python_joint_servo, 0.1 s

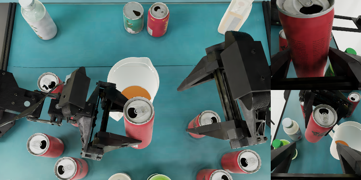R joints 11 -22 11 0 51 0, -70 -76 378, -12 75 -64, 99 17 1, 64. L joints -10 -10 41 0 -19 -13, -83 6 265, -17 -97 -20, -97 12 23, 54. Camera -165 6 807, 28 1 -96, 0 -100 -1
right.servo_j([0.191, -0.385, 0.194, -0.003, 0.892, 0.001])
right.gripper.move(0.064)
left.servo_j([-0.183, -0.175, 0.714, -0.005, -0.339, -0.229])
left.gripper.move(0.054)

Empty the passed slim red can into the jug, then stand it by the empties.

right.servo_j([0.192, -0.502, 0.331, -0.003, 0.727, 0.005])
right.gripper.move(0.065)
left.servo_j([-0.161, -0.192, 0.750, 0.017, -0.351, -0.436])
left.gripper.move(0.043)
